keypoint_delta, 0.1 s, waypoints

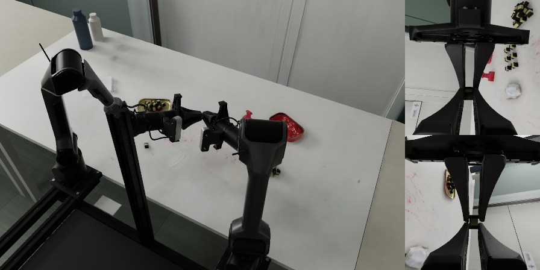R 18 771 818, -56 17 81, 8 -96 26, 12. L -13 767 815, 92 17 35, -8 96 -25, 12. Camera 925, 0 72 69, 100 0 0

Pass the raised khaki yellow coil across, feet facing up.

R500498500502497501500509498 L500501500500494501499504499
